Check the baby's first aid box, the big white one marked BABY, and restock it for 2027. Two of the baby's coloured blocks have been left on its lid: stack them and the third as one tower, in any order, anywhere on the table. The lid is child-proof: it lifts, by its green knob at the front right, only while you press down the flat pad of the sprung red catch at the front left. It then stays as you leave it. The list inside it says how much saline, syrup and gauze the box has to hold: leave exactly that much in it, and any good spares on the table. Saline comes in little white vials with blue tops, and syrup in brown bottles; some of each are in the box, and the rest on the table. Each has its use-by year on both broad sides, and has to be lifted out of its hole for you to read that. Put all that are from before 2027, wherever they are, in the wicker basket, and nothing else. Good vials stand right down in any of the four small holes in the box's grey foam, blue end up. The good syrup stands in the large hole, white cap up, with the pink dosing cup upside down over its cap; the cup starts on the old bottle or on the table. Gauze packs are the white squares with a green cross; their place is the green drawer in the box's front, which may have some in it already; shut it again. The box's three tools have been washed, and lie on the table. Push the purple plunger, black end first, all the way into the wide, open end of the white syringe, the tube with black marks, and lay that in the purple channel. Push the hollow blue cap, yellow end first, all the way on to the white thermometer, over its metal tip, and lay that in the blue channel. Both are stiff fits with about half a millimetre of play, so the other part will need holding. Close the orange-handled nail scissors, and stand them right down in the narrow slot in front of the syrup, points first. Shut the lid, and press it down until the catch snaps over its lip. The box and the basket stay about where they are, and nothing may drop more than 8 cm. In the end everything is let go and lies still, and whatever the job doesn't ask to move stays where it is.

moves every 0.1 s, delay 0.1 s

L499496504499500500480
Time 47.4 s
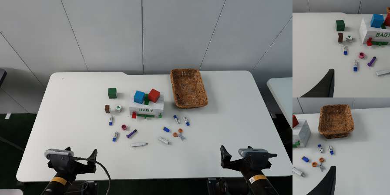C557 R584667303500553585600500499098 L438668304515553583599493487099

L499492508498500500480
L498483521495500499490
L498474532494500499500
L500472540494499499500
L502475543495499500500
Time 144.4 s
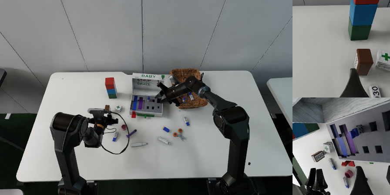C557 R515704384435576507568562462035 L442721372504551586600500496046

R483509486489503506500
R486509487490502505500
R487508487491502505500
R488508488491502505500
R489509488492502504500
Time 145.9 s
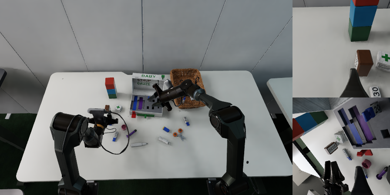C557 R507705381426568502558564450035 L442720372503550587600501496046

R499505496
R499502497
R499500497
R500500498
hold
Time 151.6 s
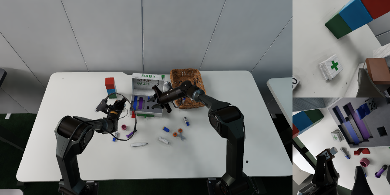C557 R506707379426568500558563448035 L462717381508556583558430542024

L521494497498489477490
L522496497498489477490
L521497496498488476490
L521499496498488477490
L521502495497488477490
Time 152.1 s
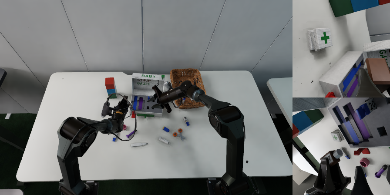C557 R506707379426568500558563448035 L471716379512555582526418551024

L521503495497489477490
L521503495497489477490
L521503494496489478490
L521502494496488478490
L521503493496488478490
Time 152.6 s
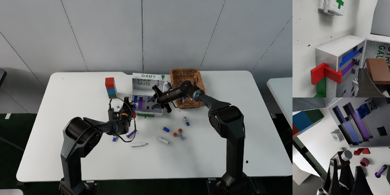C557 R506707379426568500558563448035 L480719377516555582493418557024

L521504492496488478490
L514503495497492485490
L513501496498493486490
L512500496498493487490
L513500495498493486490
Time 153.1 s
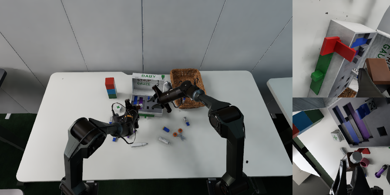C557 R506707379426568500558563448035 L487720374518556581469425558024

L510500496498494490490
L508500497498495492490
L508500497499495492490
L509501496498495491490
L508501497498496492490
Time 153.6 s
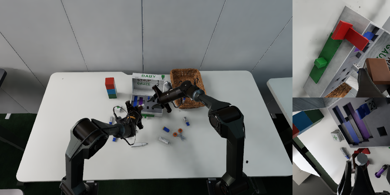C557 R506707379426568500558563448035 L490721372519556581455432558024

L507500498499496493490
L507500497499496494490
L506500497499497495490
L504499498500498497490
L502498500
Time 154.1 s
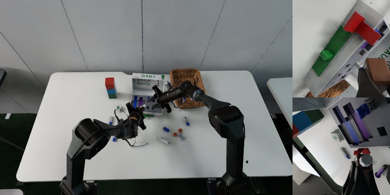C557 R506707379426568500558563448035 L492722372519556581448436557024

L502498500
L502498500
L502498500
L501498500
hold
hold
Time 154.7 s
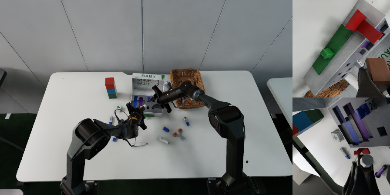C557 R506707379426568500558563448035 L493721372519556581448436557024

hold
R497502500
R494505500
R490509500
R486512501
R485511502
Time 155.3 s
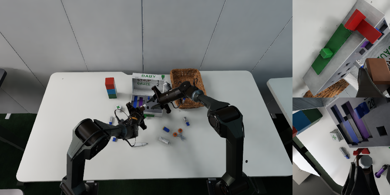C557 R505709378426568499558562447035 L493721372519556581448436556024

R489506504
R491504505
R492504506503501500500
R491505506503501499500
R491505505
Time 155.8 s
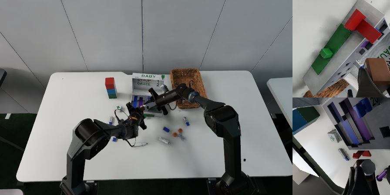C557 R501712378427568499558562447035 L493721372519556581448436556024

R492503505
R493503505
R494503505
R495502505
R496501505
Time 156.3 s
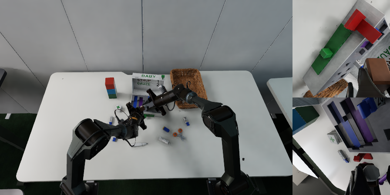C557 R499714378427568499559562448035 L493721372519556581448436556024

R497500505
R497499505
R497499504
R497499504
R498500503501501500475
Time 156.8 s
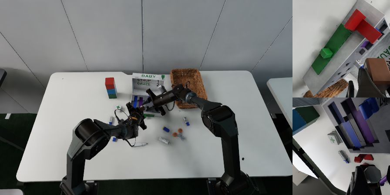C557 R499714379427568500558563448035 L493721372519556581448436556024

R499500502500500500475
R500500501500500500487
R501501501500500500492
R501501500500500500492
R501501500500500500492
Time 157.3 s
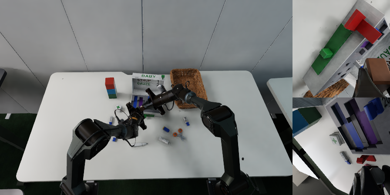C557 R498714379427568501558563449019 L493721372519556581448436556024

hold
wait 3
L500500500500501500517
L500500500500501500517
L500500500500500500511
hold
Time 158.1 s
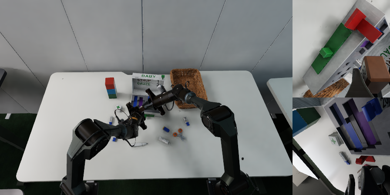C557 R498714379427568500558563449019 L493721372520555581447436556040

hold
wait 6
L499498496
L499496493
L497492486500501502500
L497489481500503504500
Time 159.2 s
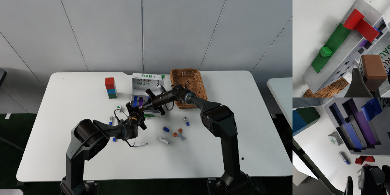C557 R498714379427568500558563449019 L492720370519555581448436556040

L496488478500505508500
L495489478501507511500
R500500498500499499490 L495493481501510515500
R501499496500498497490 L494496484501511518500
R503498491500495493490 L495497486502513520484
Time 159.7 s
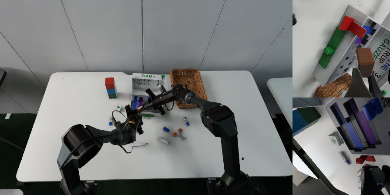C557 R498714379427569501559563449019 L489715363519557580464428560040

R505498486501492490490 L495498486501513521484
R508496483502489485490 L495498486501514521492
R511493482503488482490 L496498486501514521500
R516492486504489479490 L495499485500514520500
R520491490504491478490 L496500485500515520500
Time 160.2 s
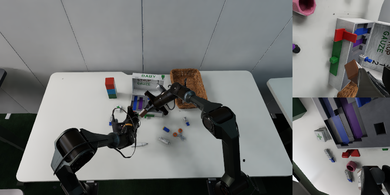C557 R502713374443582495576551460019 L485713358516560579498421561024

R524491496506494478490 L496501485500515520500
R527489500507496477490 L497501484499515520500
R529486505509499477490 L497502484499515520500
R530484509510500477490 L496502484499515520500
R531485513511502478490 L497503485499516519500
